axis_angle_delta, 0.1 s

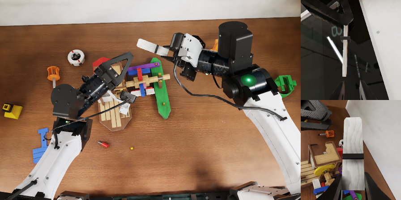R 377 -29 352, 47 79 -39, 87 -34 37, 22. L 363 73 354, 62 -76 18, 45 16 -88, 17. Camera 19 32 914, 37 -2 -93, -4 -100 0

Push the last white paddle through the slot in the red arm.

right position: 0.2 -0.4 -0.1; rotation: -0.22 0.24 -0.95 1.3; gripper: 0.0
left position: -0.5 0.5 0.0; rotation: -0.26 -0.77 0.58 0.6; gripper: 1.8
